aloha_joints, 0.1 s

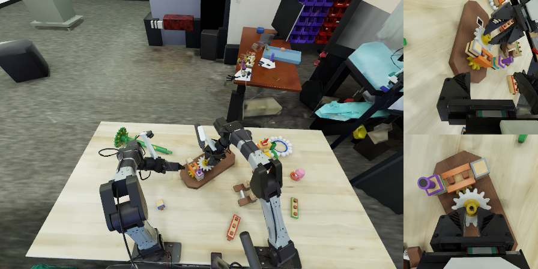R joints 26 136 130 -78 -29 -77, 397 50 81, -13 49 -86, 97 25 -1, 22. L joints 20 99 70 -64 60 43, 337 196 140, 28 -82 -50, -48 -57 67, 92. Camera -58 76 865, 63 1 -78, 4 -100 2
[0.344, 1.721, 1.225, -1.111, 1.046, 0.743, 0.99, 0.462, 2.377, 2.275, -1.355, -0.513, -1.335, 0.24]

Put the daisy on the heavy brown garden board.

[0.344, 1.721, 1.225, -1.111, 1.046, 0.743, 1.00, 0.462, 2.386, 2.261, -1.319, -0.511, -1.333, 0.00]
